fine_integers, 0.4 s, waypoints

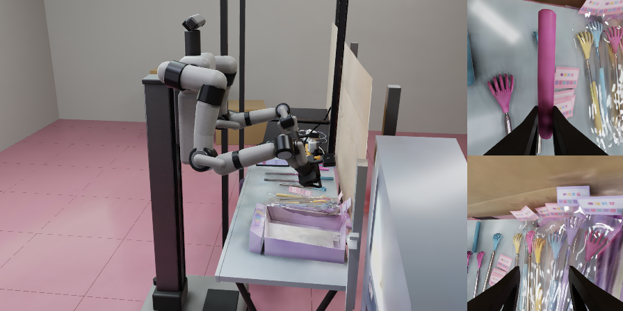R 507 -177 162, 53 50 -68, 9 -83 -55, 44. L 464 164 102, 37 -47 -80, -12 -88 46, 12. Base. Camera 371 -1763 828, -10 93 -34, 99 11 0
50745,-17699,16158,-24475,1032,-7469,4411,46415,16368,10171,25875,-299,5388,1229,0,0,0

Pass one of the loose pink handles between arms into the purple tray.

51058,-8810,15816,-22243,972,-6864,3876,46470,6361,11644,22961,198,5641,704,0,0,-1
